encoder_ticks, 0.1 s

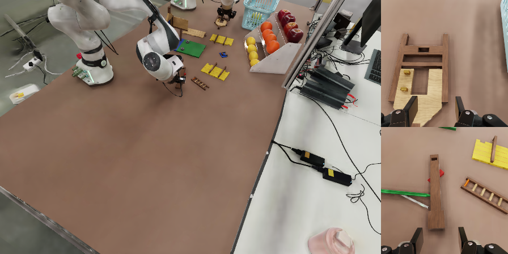R joints -53 17 53 -144 44 143 -147, 436 -404 79, -4 61 -79, 95 26 15, 48. L joints -17 16 -13 -136 37 122 -158, 388 426 67, -10 56 -82, 98 18 0, 54. Camera 861 -1141 862, -23 53 -82, 88 47 6
1441,2245,2656,409,2553,3676,376,48,1856,2233,1902,505,2465,3432,254,54

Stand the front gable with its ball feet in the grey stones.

1437,2255,2649,400,2538,3686,339,48,1856,2233,1902,505,2465,3432,254,54
